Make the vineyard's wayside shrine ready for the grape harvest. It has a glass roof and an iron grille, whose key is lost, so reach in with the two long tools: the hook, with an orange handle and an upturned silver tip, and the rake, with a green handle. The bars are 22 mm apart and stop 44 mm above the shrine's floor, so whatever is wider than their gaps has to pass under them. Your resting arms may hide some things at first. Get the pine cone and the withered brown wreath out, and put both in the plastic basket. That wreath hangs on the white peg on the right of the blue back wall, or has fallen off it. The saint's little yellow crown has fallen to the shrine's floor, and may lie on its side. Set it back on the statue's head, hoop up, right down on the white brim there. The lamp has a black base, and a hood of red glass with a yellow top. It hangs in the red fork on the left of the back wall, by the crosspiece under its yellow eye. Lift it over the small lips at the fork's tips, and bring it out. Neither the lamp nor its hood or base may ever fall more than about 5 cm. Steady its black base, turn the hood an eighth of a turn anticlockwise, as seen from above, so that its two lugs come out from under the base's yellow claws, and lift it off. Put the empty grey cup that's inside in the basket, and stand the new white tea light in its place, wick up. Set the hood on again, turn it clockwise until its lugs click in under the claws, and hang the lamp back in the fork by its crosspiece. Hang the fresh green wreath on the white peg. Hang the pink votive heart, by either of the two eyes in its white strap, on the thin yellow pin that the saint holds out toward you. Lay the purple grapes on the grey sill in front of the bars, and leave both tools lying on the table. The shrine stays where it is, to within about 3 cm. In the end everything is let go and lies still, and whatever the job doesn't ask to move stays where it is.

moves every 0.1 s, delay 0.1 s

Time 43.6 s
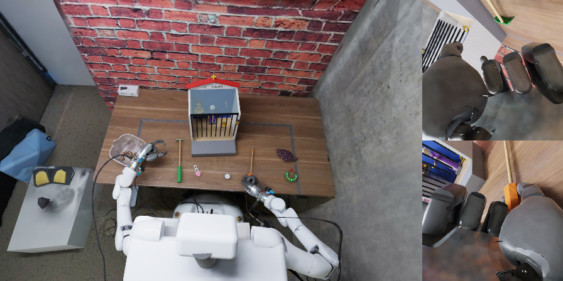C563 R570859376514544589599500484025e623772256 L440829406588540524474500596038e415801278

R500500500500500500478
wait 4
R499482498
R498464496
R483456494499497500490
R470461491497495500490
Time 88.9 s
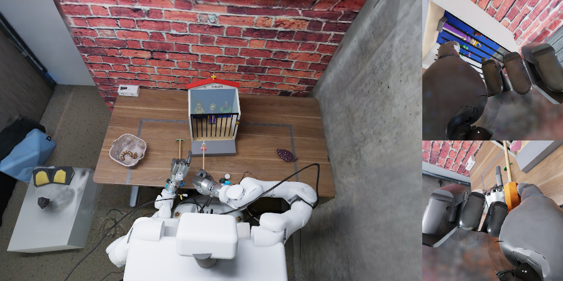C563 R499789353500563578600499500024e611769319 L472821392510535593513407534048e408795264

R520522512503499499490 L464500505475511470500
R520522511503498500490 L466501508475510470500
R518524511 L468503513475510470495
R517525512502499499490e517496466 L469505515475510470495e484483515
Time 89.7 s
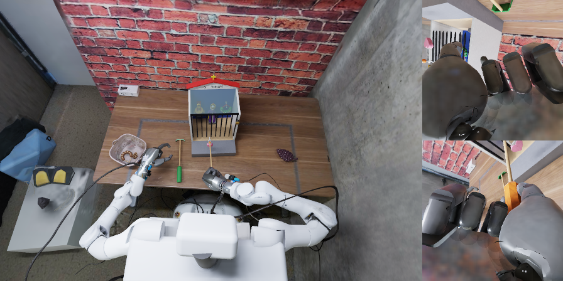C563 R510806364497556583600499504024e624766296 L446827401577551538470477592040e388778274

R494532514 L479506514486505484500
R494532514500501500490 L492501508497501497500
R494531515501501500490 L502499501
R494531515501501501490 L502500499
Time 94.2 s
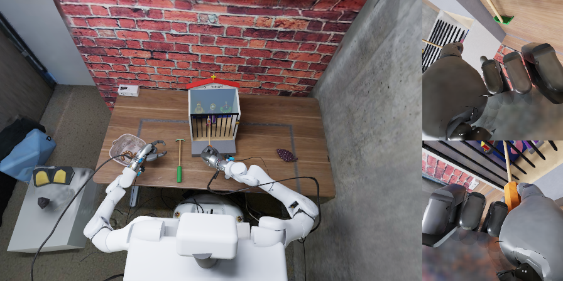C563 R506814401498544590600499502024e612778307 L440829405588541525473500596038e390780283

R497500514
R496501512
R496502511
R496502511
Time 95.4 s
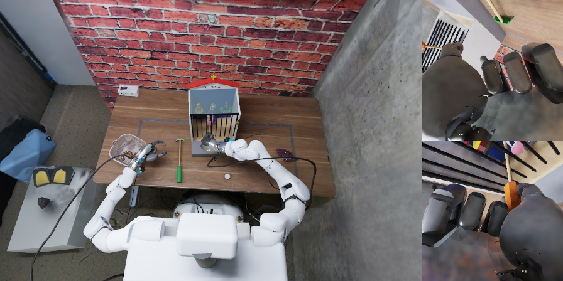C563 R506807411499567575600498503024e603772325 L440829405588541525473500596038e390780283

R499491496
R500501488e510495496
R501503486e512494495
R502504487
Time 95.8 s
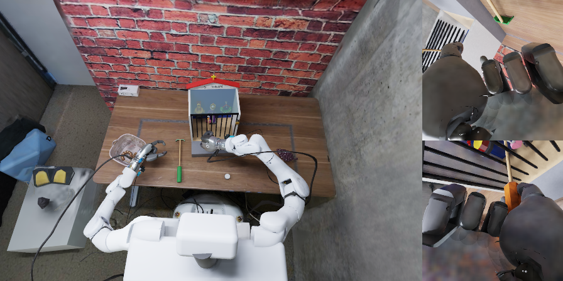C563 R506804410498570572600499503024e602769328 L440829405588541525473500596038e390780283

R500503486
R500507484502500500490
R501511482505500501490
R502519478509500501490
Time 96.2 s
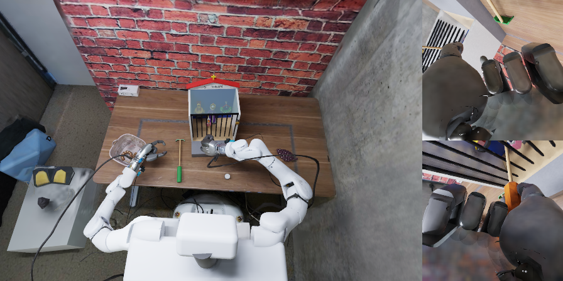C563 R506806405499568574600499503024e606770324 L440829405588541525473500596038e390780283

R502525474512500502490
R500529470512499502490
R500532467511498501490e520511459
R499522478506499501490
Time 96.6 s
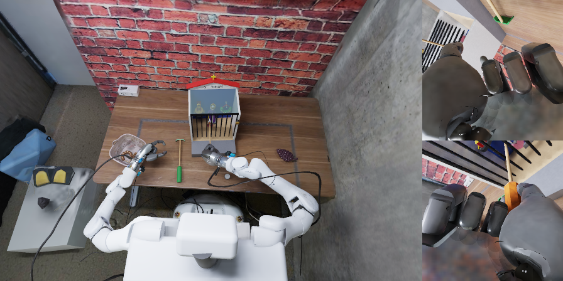C563 R507813398499552585600500502024e612775311 L440829405588541525473500596038e390780283

R498512487
R498501496
hold
hold
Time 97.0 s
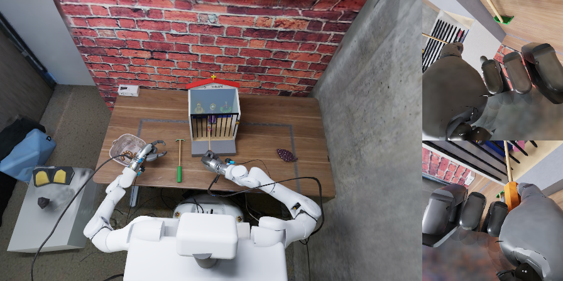C563 R507817394498550587600500502024e615777305 L440829405588541525473500596038e390780283

hold
hold
hold
hold
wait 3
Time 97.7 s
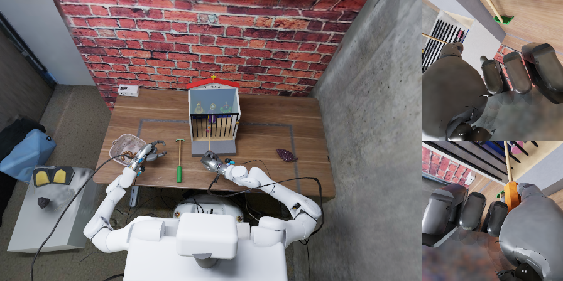C563 R506817393498550587600500502024e615777305 L440829405588541525473500596037e390780283

hold
hold
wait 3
R499496507503500500490
R498492513507500500490
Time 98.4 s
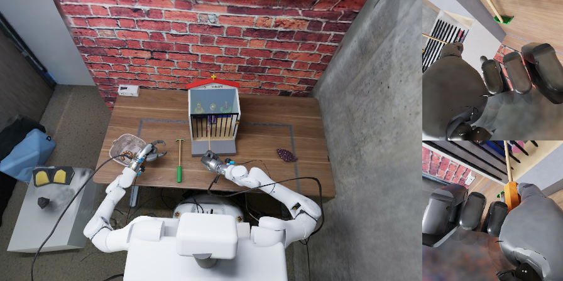C563 R507817394498549587600500502024e615777305 L440829405588541525473500596037e390780283

R498494513506499500490
R496498510
R497499511
R497498512
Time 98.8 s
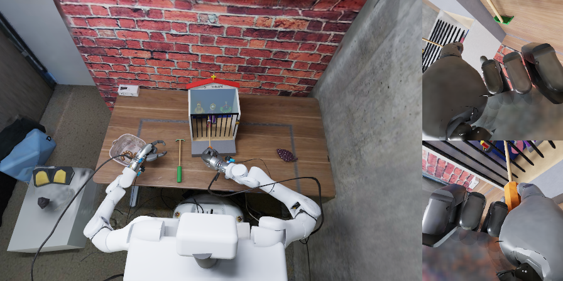C563 R507815399498544590600500503024e614777306 L440829405588541525473500596037e390780283

R497499512
R497499511
R498500507
R499501502
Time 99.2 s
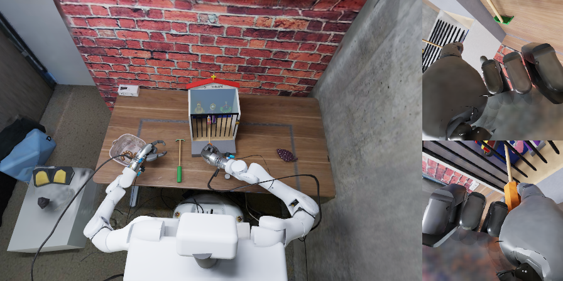C563 R506814403498544590600500503024e613777308 L440829405588541525473500596037e390780283

R498502499
R498501499
R498501499
hold
hold
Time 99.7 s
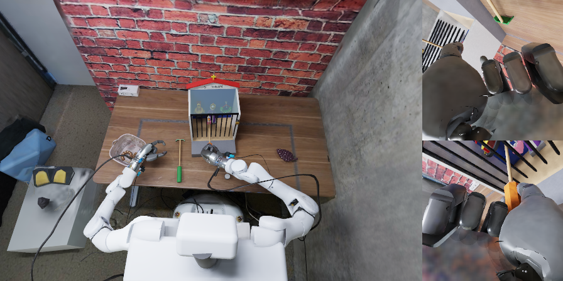C563 R506814404498544590600500503024e612777309 L440829405588541525473500596037e390780283

hold
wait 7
R500500503
R499500506
R499500508
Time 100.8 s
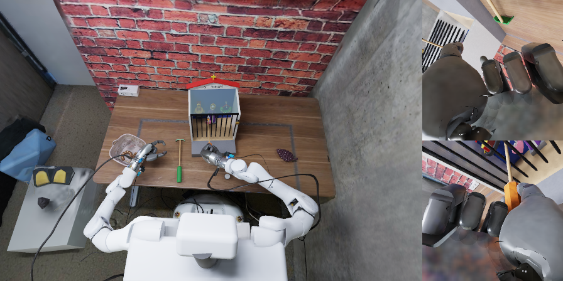C563 R506814404497544590600500503024e612777309 L440829405588541525473500596037e390780283

R499500508
R500501508
R500502508
R499502508
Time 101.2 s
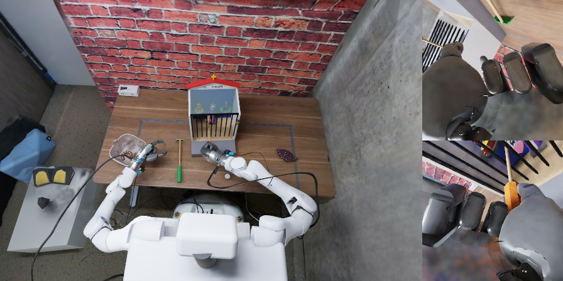C563 R506815407497544590600499503024e611777311 L440829405588541525473500596037e390780283

R499501508
R499500505
R500499503
hold
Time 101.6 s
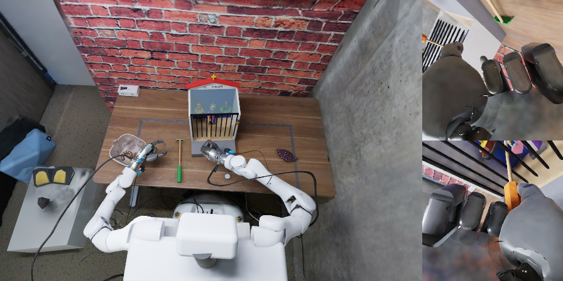C563 R506815410498544590600499503024e610777312 L440829405588541525473500596037e390780283

hold
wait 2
R499493501496500500490
R499488502491500499490
R500480507490501499490
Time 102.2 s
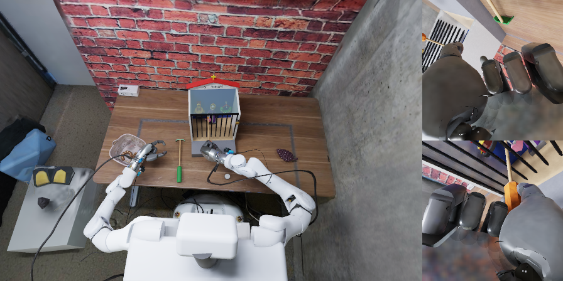C563 R505816409497547588600499504024e610777313 L440829405588541525473500596037e390780283

R502477510491501499490
R501478509491501499490
R501479509491501499490
R501479508490501499490
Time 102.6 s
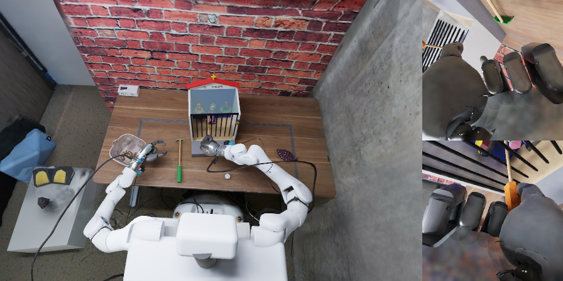C563 R505809410498562579600499503024e605772323 L440829405588541525473500596037e390780283

R502479508490501499490
R501485507495500500490
R501493505
R502500501
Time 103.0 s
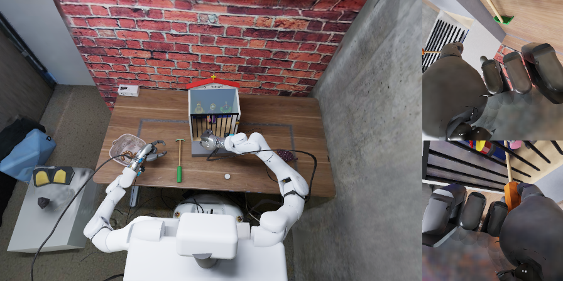C563 R505803412498569572600499503024e601768330 L440829405588541525473500596037e390780283

R502501501
hold
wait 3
R502501498
R503502496
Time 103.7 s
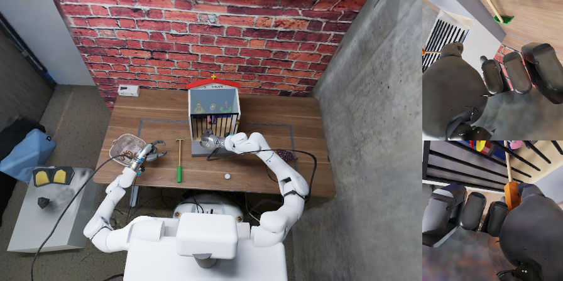C563 R505803412498569572600499503024e601768330 L440829405588541525473500596037e390780283

R503503493
R502502491
R501502490e508496497
R500502490e509495497
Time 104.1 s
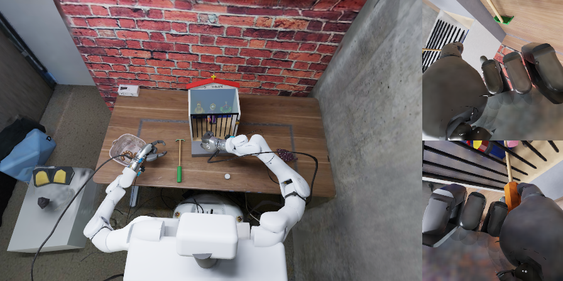C563 R506804409498569572600499503024e603768328 L440829405588541525473500596037e390780283

R501503489
R500503489
R501509485504500500490
R502515483508501501490
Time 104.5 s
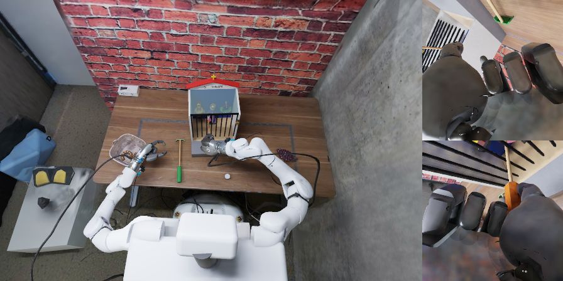C563 R506805406498568573600499503024e606768325 L440829405588541525473500596037e390780283

R502522477510500501490
R501524475510499501490
R500526472510499501490
R500527472511499501490
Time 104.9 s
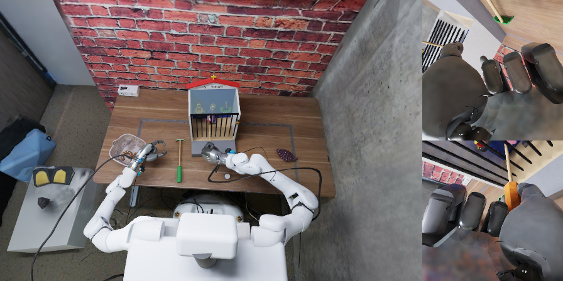C563 R507811400499556583600499502024e612773314 L440829405588541525473500596037e390780283

R499519479505499501490
R498511487
R498500498
hold
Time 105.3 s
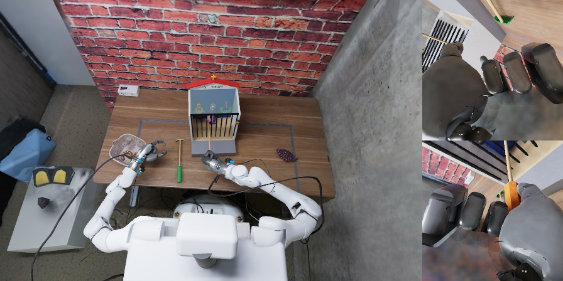C563 R507817393498550586600499503024e615776305 L440829405588541525473500596037e390780283

hold
R502499477503500500490
R504498454506500500490
R498493443504499500490
R492487447502499501490
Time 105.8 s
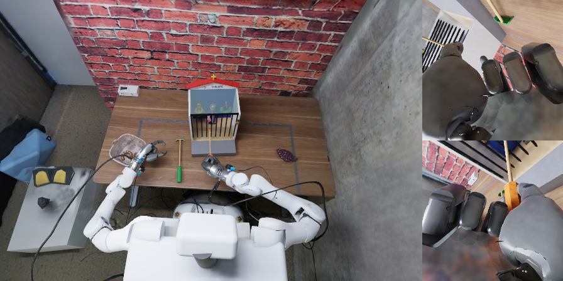C563 R507815384499545589600499502024e618776300 L440829405588541525473500596037e390780283

R481473467
R474466482
R469462501
R468464512
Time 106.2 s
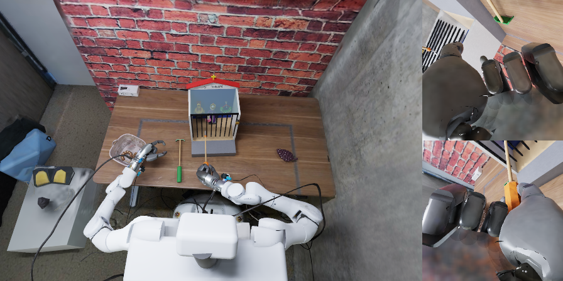C563 R500806372498545589600499502024e615779301 L440829405588541525473500596037e390780283

R480479524
R489491530
R497499534
R497499533
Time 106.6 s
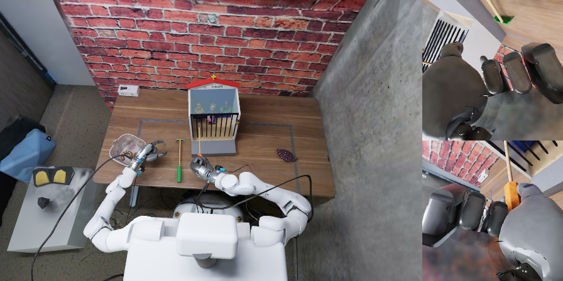C563 R493799381497544590600500503024e606781312 L440829405588541525473500596037e390780283

R496499535
R496500538
R496499540
R496499540
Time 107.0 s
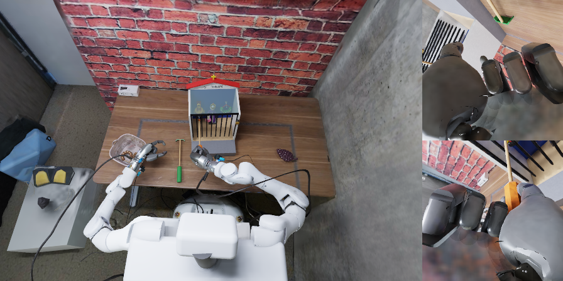C563 R492799393497544590600500503024e604779317 L440829405588541525473500596037e390780283

R497499524
R499499509
R497500499
R498500499
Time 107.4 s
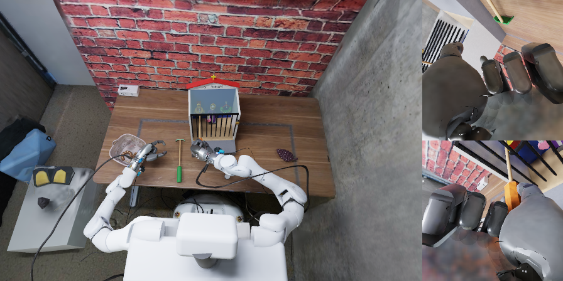C563 R492799403498544590600500502024e602778321 L440829405588541525473500596037e390780283

hold
hold
hold
R499500507
R499500514
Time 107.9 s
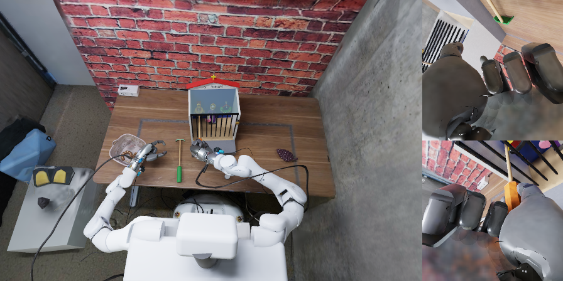C563 R492799403497544590600500503024e601777322 L440829405588541525473500596037e390780283

R499498517
R499497516
R498495514
R498494512
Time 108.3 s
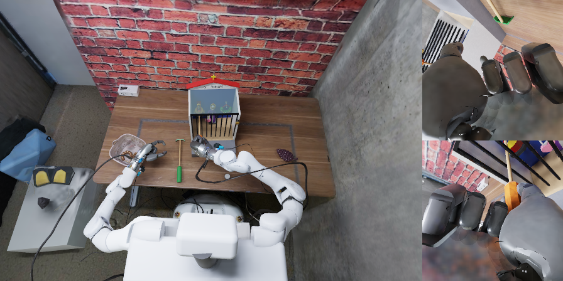C563 R492799408497544590600500503024e600776324 L440829405588541525473500596037e390780283

R499492511
R499492510
R500490506
R500487502
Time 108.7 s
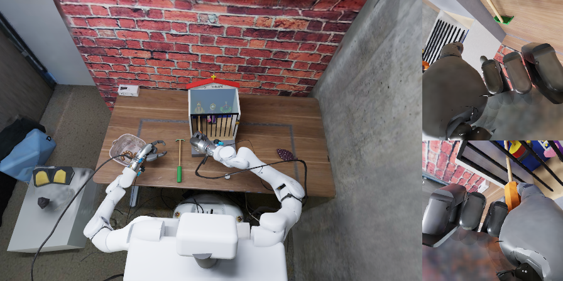C563 R491796413497544590600500503024e599774327 L440829405588541525473500596037e390780283

R500487498
R500488495
R501492489
R502495486
